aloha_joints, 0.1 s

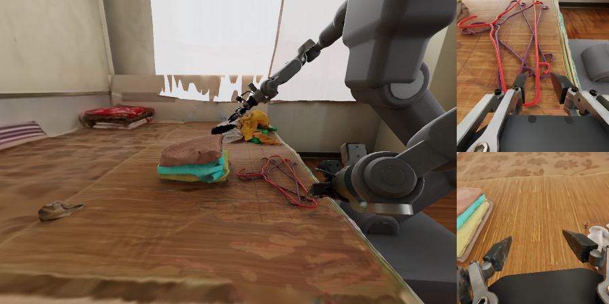R joints -26 22 -44 93 80 -3 20, 558 -350 177, 76 10 -65, 14 -99 1, 87. L joints 69 -43 -7 -71 -10 -33 64, 240 236 47, 4 -82 -57, -100 -5 0, 37. Camera 473 792 364, 7 -95 -32, -100 -8 1
[1.208, -0.743, -0.121, -1.231, -0.183, -0.569, 1.112, 0.42, -0.448, 0.379, -0.774, 1.630, 1.396, -0.044, 0.342, 0.99]

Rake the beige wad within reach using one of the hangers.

[1.170, -0.789, -0.101, -1.146, -0.154, -0.607, 1.113, 0.41, -0.448, 0.379, -0.774, 1.630, 1.396, -0.044, 0.342, 1.00]
